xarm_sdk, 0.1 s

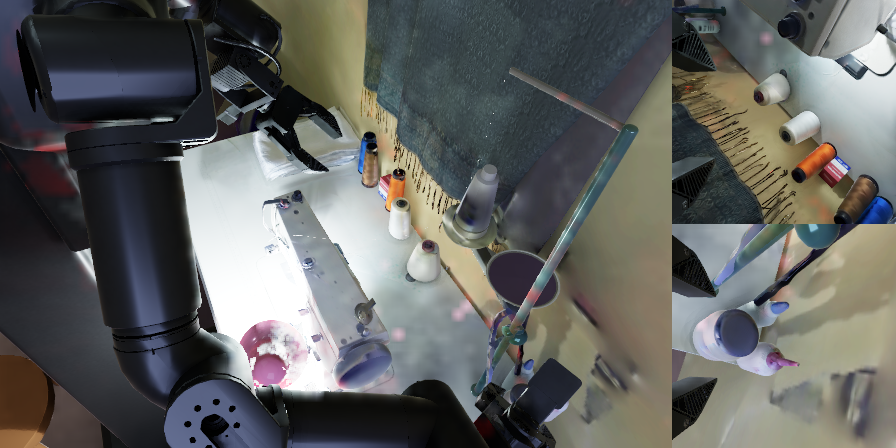R 413 -513 128, 60 23 -77, 30 -95 -5, 71. L 306 8 316, 62 -27 -73, 67 68 31, 77. Camera 25 -638 910, 27 60 -75, 91 -41 0
right.set_servo_cartesian([412.6, -513.5, 128.2, -176.6, -40.0, 15.3])
right.set_gripper_position(589)
left.set_servo_cartesian([305.8, 7.8, 316.4, 156.8, 37.2, 120.9])
left.set_gripper_position(632)

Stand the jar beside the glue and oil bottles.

finish()
